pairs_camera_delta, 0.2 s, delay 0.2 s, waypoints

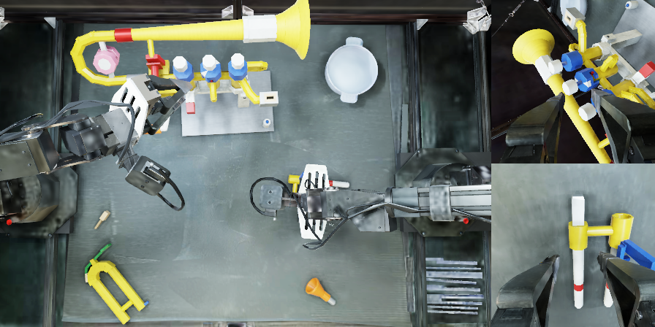R 141 85 824, -6 8 100, 10 -99 8, 40. L -100 -109 556, 68 -40 61, -49 38 79, 29. Camera 857, 2 -8 -100

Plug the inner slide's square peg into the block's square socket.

R: position x=+2 y=+1 z=+14 rotation rx=-0.6 ry=+0.2 rz=-0.1 grip=-1 | L: position x=+0 y=+0 z=+1 rotation rx=+0.0 ry=-0.6 rz=+0.1 grip=+1
